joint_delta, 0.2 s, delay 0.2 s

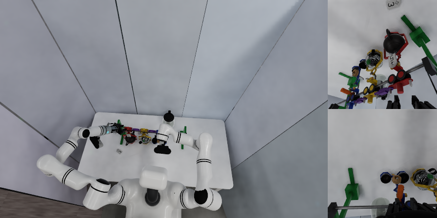R joints 86 93 -130 -82 65 89 -98, 396 -17 256, 34 4 -94, 2 100 5, 23. L joints -26 -47 117 91 -114 -43 219, 438 248 294, 49 -47 -73, 72 70 3, 24. Camera -103 -35 1409, 54 1 -84, 6 -100 3

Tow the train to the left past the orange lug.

R500500500500500500500499 L516507463508504473493500
